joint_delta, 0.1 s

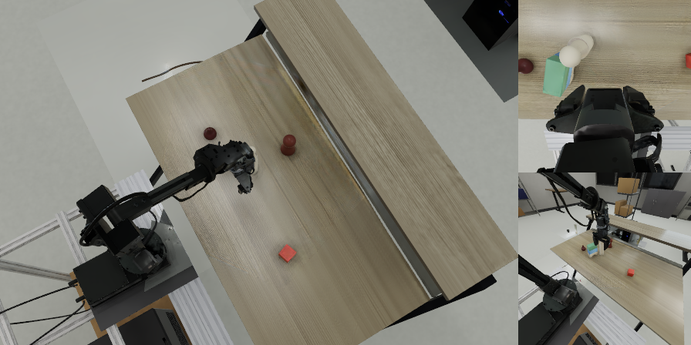R joints 10 -5 29 -2 66 8, 256 36 125, 0 -1 -100, 1 -100 1, 49. Camera 150 -235 1105, 15 25 -96, 87 -49 1

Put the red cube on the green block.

R331532510512450279501
